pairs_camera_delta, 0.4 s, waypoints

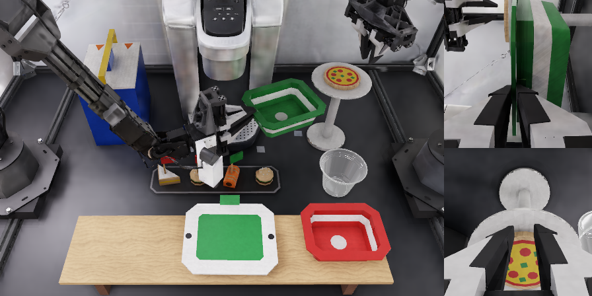R 303 -190 783, 2 66 75, 42 67 -61, 17. L 53 -73 748, 91 -33 25, 4 67 74, 3. Camera 668, -1 -68 -74

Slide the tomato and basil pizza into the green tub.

R: position x=-2 y=+16 z=+16 rotation rx=-1.4 ry=-0.5 rz=+0.3 grip=+1 | L: position x=+28 y=-11 z=+10 rotation rx=+0.1 ry=+0.1 rz=-0.1 grip=-3
